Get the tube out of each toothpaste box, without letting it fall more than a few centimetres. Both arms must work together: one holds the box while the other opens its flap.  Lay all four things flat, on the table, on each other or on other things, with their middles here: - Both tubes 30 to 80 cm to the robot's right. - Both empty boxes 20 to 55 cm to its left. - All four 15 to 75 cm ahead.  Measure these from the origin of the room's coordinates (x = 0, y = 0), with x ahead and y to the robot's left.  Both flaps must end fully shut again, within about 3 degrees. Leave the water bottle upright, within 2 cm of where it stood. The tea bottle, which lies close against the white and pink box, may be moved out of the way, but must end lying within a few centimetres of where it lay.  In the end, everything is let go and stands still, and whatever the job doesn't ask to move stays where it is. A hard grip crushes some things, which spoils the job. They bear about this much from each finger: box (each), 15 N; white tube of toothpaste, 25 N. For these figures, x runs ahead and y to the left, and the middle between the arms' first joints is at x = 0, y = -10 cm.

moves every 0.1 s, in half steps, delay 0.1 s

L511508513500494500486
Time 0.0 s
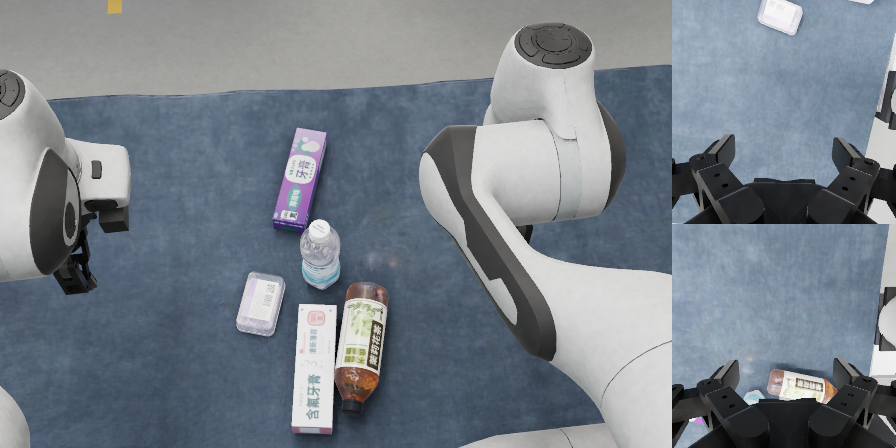C562 R551726369502600498510497401085e563641253 L425722358499600504513504401085e440642237

L520514524498490502486
L543530552496480504490
L558540572494470503500
L570550589493464505500
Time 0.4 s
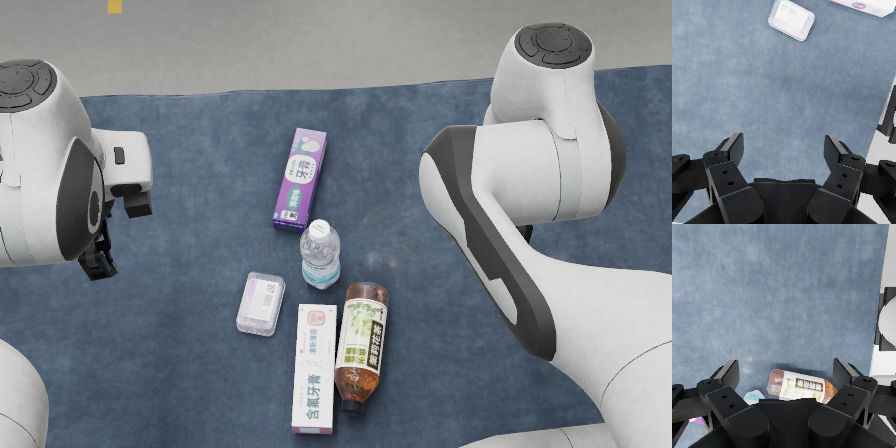C562 R551726369502600498510497401085e563641253 L431726364497600502524503403071e441639245

L574554593491460505500
L576552595491460505500
L576554595491460505500
L572556595493460507500
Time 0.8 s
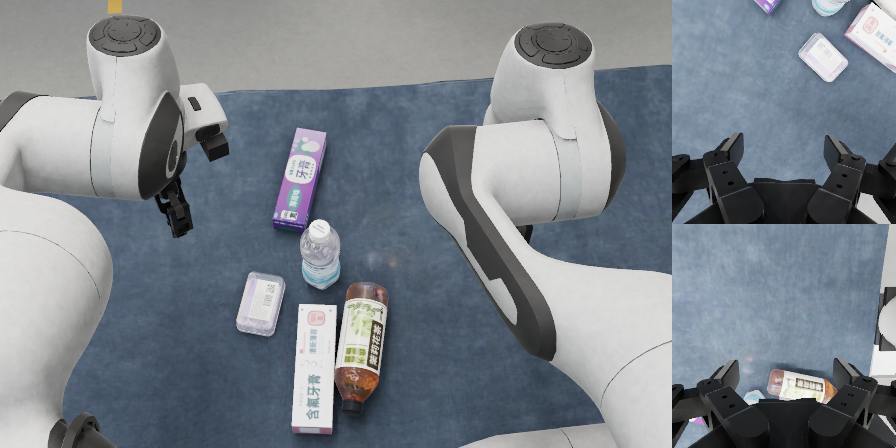C562 R551726369502600498510497401085e563641253 L446738382494600495550499414071e441634273

L574556595493460507500
L574556595491460507500
L574556595491460507500
L574558595491460507500
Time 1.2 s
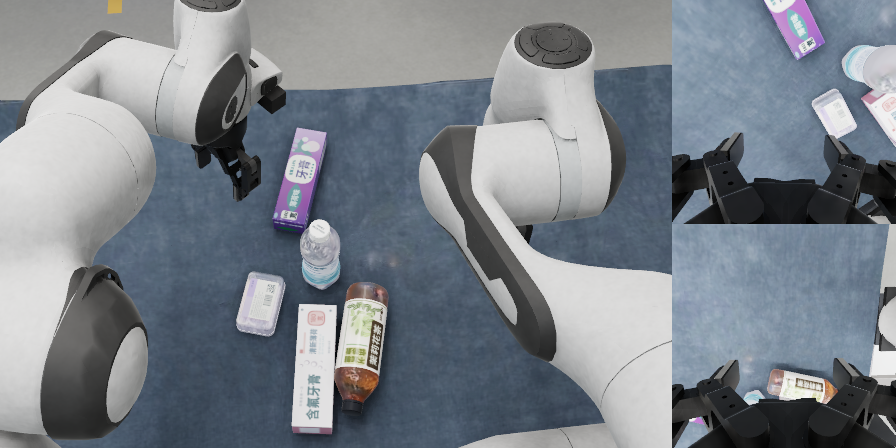C562 R551726369502600498510497401085e563641253 L462750401492599488574498432071e440639302

L576560591491460505500
L574562589491458505500
L570566591491460507500
L563564578491464507500
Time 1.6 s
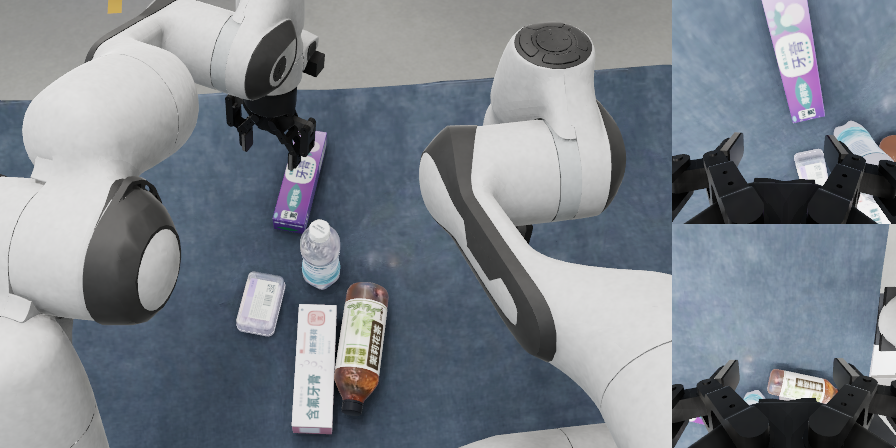C562 R551726369502600498510497401085e563641253 L477764419493598480591498458071e442654327

L556562567493468505500
L536546545496476504500
L522532528496484504500
L509512511498492502500
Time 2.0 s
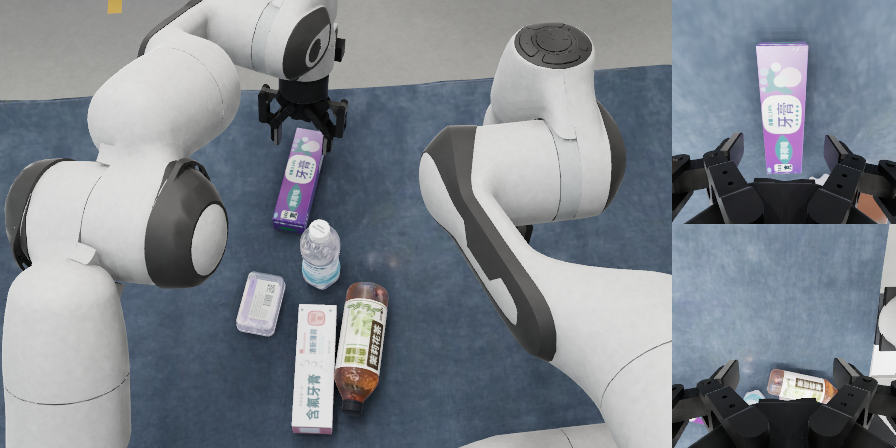C562 R551726369502600498510497401085e563641253 L487776430494597475597500477071e448671341

L504500504
hold
hold
hold
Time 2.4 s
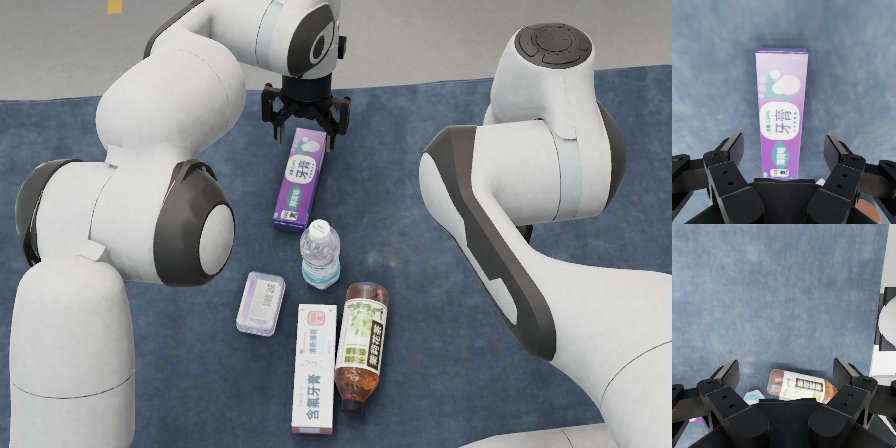C562 R551726369502600498510497401085e563641253 L488776432494597475598500479071e449674343

hold
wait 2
L497516492500500500491
L491534483500500500491
L489564471500500500494
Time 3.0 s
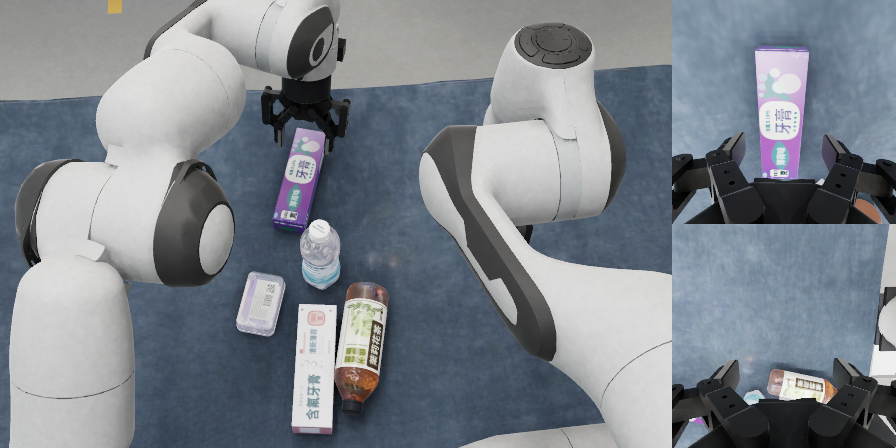C562 R551726369502600498510497401085e563641253 L487778430494596474598500479065e449674343

L487578467
L490572473
L496560482
L499536492
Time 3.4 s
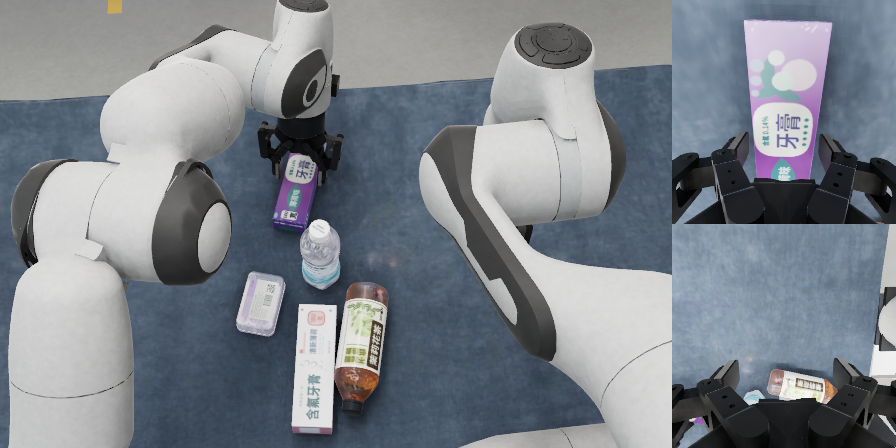C562 R551726369502600498510497401085e563641253 L485793425495596474598500479062e448674343

L498522496
L500508500
hold
hold
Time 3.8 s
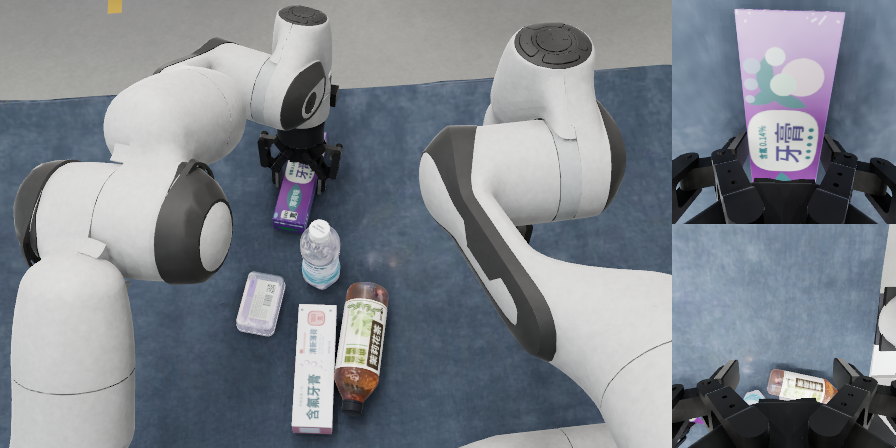C562 R551726369502600498510497401085e563641253 L485797424495596474598500479062e448675344

hold
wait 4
L500500500500500500495
L500500500500500500495
hold
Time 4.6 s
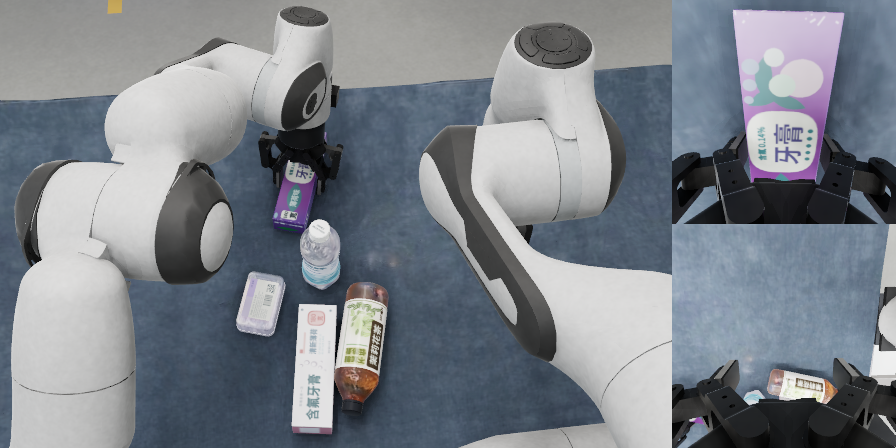C562 R551726369502600498510497401085e563641253 L485797424495596474598500479059e448676344

hold
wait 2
L500500500500500500494
L500500500500500500494
hold
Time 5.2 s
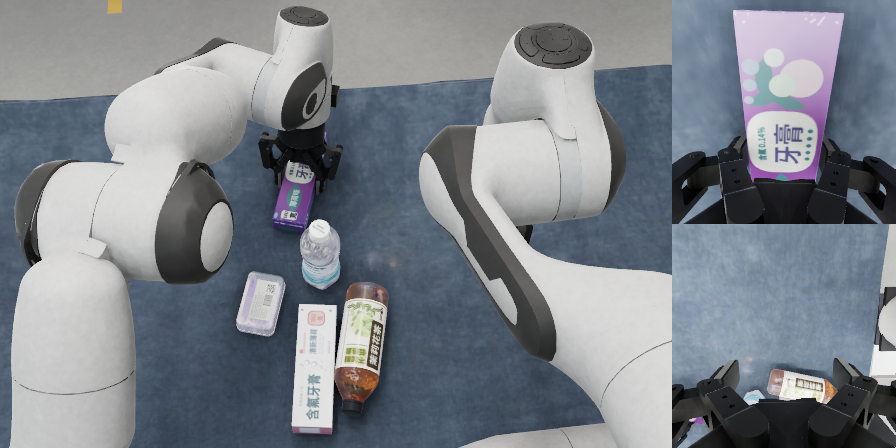C562 R551726369502600498510497401085e563641253 L485797424495596474598500479053e448676344

hold
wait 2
R502498502502492500500 L500490500
R502496504504486498500 L500482500502502498500
R503492508510472497500 L506454499511504489500
